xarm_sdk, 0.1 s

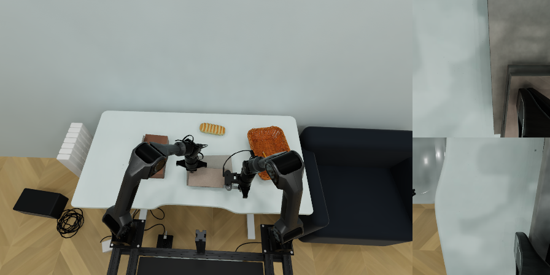R 223 -180 56, -6 2 -100, 100 -1 -6, 14. L 305 65 65, 0 1 -100, -1 -100 -1, 0. Camera -159 -10 1138, 52 1 -85, 4 -100 1
right.set_servo_cartesian([223.5, -180.2, 56.1, -176.6, -1.2, 89.4])
right.set_gripper_position(115)
left.set_servo_cartesian([304.6, 65.1, 65.2, -179.5, 0.0, -0.7])
left.set_gripper_position(0)

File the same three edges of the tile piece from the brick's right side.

right.set_servo_cartesian([223.6, -181.2, 56.1, -176.6, -1.3, 89.7])
right.set_gripper_position(57)
left.set_servo_cartesian([305.3, 63.0, 61.0, -179.7, -0.2, -0.9])
